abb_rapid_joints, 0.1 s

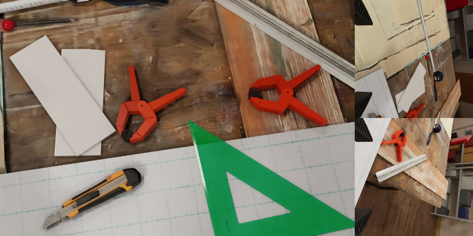R joints 42 -6 -62 -140 -15 39 69, 271 -440 192, 76 33 -55, 38 -92 -2, 108. L joints 36 10 62 -134 7 37 -74, 264 452 175, 75 -30 -58, -38 -93 0, 108. Camera 141 50 814, 34 -6 -94, -17 -99 0
T_ROB_R: MoveAbsJ [41.6,-6.5,-61.8,-139.9,-15.0,39.0,69.1], vmax, fine, tool0;
T_ROB_R: g_MoveTo 107.8;
T_ROB_L: MoveAbsJ [35.7,9.7,62.3,-133.9,6.8,37.5,-74.2], vmax, fine, tool0;
T_ROB_L: g_MoveTo 107.8;

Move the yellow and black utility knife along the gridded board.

T_ROB_L: MoveAbsJ [35.6,9.9,61.7,-134.3,6.7,37.9,-73.7], vmax, fine, tool0;
